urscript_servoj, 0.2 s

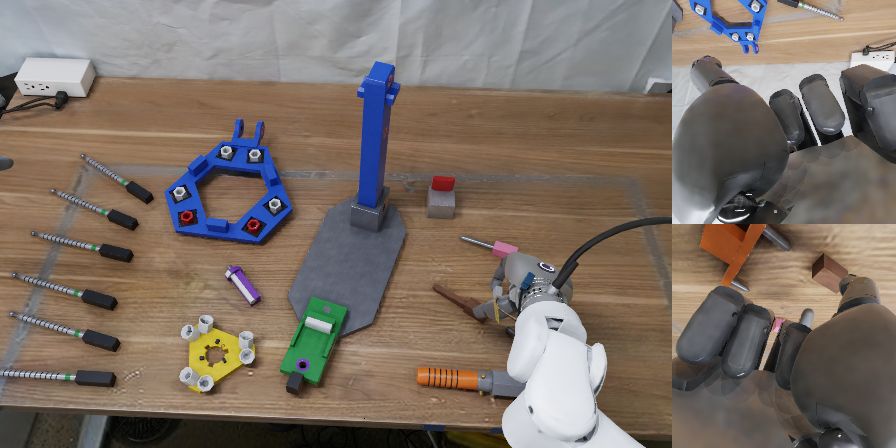R joints -55 -46 -38 -132 -46 -70 26, 487 -202 55, 15 22 -96, -82 57 0, 39, tips -32 -142 236, -30 -193 238, -7 -141 131, 15 -145 126, 32 -144 124. L joints 80 63 -37 -98 -6 -6 -32, 535 462 310, 32 -49 -81, 91 40 12, 88, tips -59 113 238, -60 214 237, -18 134 146, 1 139 144, 16 150 121. Camera 2 10 853, 61 3 -79, 5 -100 1
servoj([-0.9525, -0.8078, -0.6654, -2.3001, -0.8060, -1.2178, 0.4463]) # right
rq_move(150) # right
set_thumb([-0.032, -0.142, 0.236]) # right
set_index([-0.030, -0.193, 0.238]) # right
set_middle([-0.007, -0.141, 0.131]) # right
set_ring([0.015, -0.145, 0.126]) # right
set_little([0.032, -0.144, 0.124]) # right
servoj([1.3901, 1.0955, -0.6383, -1.7058, -0.1060, -0.1031, -0.5558]) # left
rq_move(18) # left
set_thumb([-0.059, 0.113, 0.238]) # left
set_index([-0.060, 0.214, 0.237]) # left
set_middle([-0.018, 0.134, 0.146]) # left
set_ring([0.001, 0.139, 0.144]) # left
set_little([0.016, 0.150, 0.121]) # left

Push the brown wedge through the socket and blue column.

servoj([-0.9546, -0.8046, -0.6635, -2.2975, -0.8083, -1.2164, 0.4473]) # right
rq_move(148) # right
rq_move(13) # left
set_index([-0.059, 0.214, 0.238]) # left
